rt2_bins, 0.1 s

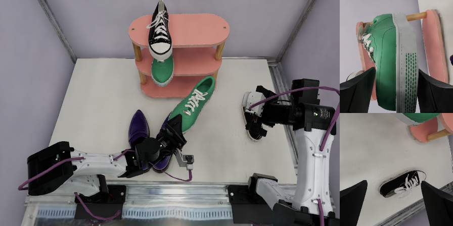R 219 -254 290, 50 58 -64, 86 -29 42, 88. L 224 -7 215, 69 -71 -12, 0 16 -99, 59. Camera -165 7 947, 51 2 -86, 1 -100 -2

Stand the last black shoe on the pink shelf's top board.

0 132 120 122 129 132 114 0 127 126 124 129 129 137 202
